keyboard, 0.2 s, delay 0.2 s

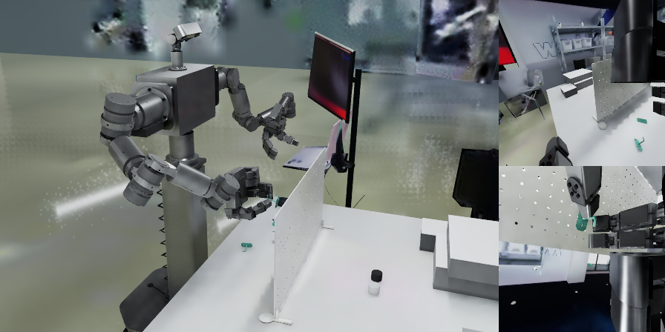R 78 700 1589, 97 2 -25, -21 59 -78, 13, tips -109 -57 137, -101 -70 134, -77 -84 132, -51 -80 42, -35 -101 42. L 196 675 2187, 87 39 -31, -19 -32 -93, 168, tips -105 4 160, -204 187 112, -182 211 113, -47 84 41, -29 104 40. Camera 1015, 0 34 94, 100 0 0

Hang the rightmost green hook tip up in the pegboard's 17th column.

R> d4 r3 w1 x2
